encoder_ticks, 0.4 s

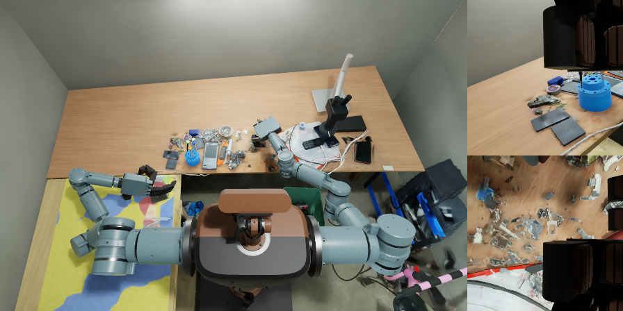R joints 149 -101 2 35 -20 -31 -105, 591 -95 57, -18 -27 -95, -98 10 16, 60, tips -74 -68 112, -87 -138 119, -64 -151 116, -14 -82 62, 5 -92 53. L joints -93 -52 -126 80 -103 -130 -16, 366 424 128, 94 4 -35, 3 -100 -1, 147, tips -81 47 121, -118 210 87, -92 222 82, -12 82 61, 8 92 53. Camera -181 35 1255, 50 1 -87, 0 -100 -2
3742,894,2075,2447,1826,1691,854,60,-74,-68,112,-87,-138,119,-64,-151,116,-14,-82,62,5,-92,53,991,1461,612,2959,873,569,1868,147,-81,47,121,-118,210,87,-92,222,82,-12,82,61,8,92,53

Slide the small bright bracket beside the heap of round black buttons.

3717,916,2077,2489,1806,1670,855,97,-75,-59,118,-101,-165,116,-77,-177,113,-14,-82,62,5,-92,53,991,1461,612,2959,873,569,1868,147,-81,47,121,-118,210,87,-92,222,82,-12,82,61,8,92,53
